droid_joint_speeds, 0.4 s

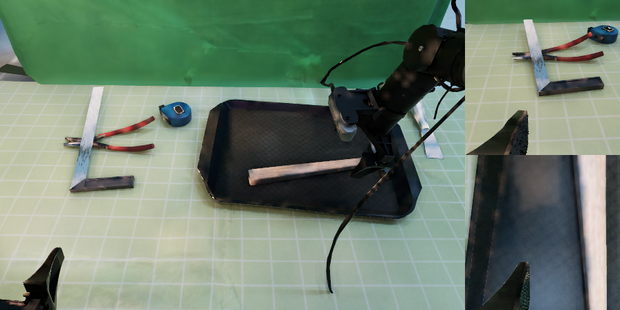R joints 7 115 -91 15 62 -96, 424 -195 90, 11 22 -97, 98 11 13, 100. L joints -1 0 2 -5 17 6, 181 292 144, 97 -4 -25, -5 -100 -4, 100. Camera 13 24 528, 66 0 -75, 2 -100 2

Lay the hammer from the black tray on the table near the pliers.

[0.01, 0.08, -0.11, 0.00, 0.04, -0.07, 0.00, 0.00, 0.00, 0.00, 0.00, 0.00, 0.00, 0.00]
